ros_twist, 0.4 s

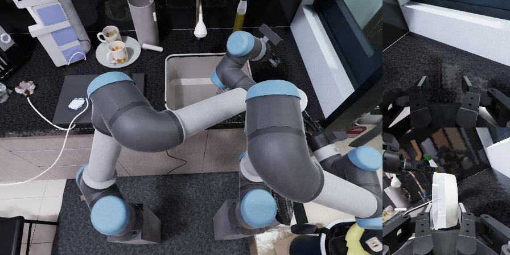R 333 -463 91, 96 27 0, 23 -85 -47, 37. L 567 -374 168, 43 -65 -62, -86 -51 -5, 53. Camera -112 -9 835, 48 -3 -88, -4 -100 1

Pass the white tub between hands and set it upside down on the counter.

right_twist: {linear: {x: -0.005, y: 0.017, z: -0.007}, angular: {x: -1.84, y: -0.51, z: 0.00}}
right_gripper: {position: 0.000}
left_twist: {linear: {x: 0.168, y: 0.094, z: 0.012}, angular: {x: -0.13, y: -0.11, z: 0.76}}
left_gripper: {position: 0.066}
